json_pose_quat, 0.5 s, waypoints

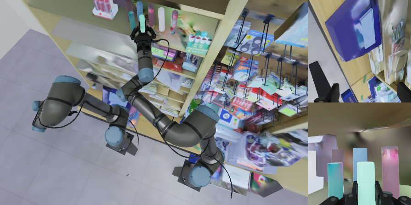R 566 331 1211, 87 47 18, 47 -88 0, 27. L 100 740 586, 48 -42 -77, 81 -12 57, 88. Camera -68 -25 1875, 34 15 -93, 41 -91 0
{"right": {"position": [0.566, 0.331, 1.211], "rotation": [0.188, -0.621, -0.156, -0.744], "gripper": 0.027}, "left": {"position": [0.100, 0.740, 0.586], "rotation": [0.332, 0.746, 0.574, 0.066], "gripper": 0.088}}

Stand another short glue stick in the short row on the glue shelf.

{"right": {"position": [0.561, 0.328, 1.213], "rotation": [0.184, -0.623, -0.160, -0.743], "gripper": 0.043}}
